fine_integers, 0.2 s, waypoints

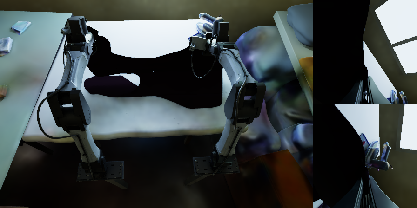R 558 -262 245, 80 3 -59, 59 -9 80, 8. L 580 296 307, 91 5 -42, 38 -53 76, 8. Camera -148 29 908, 48 -3 -88, -5 -100 1
55818,-26158,24525,17452,16123,9069,845,58022,29573,30739,19963,11454,13151,846

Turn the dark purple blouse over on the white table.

50142,-26719,29786,16956,15868,9242,0,51809,29463,35613,19600,11929,13595,0
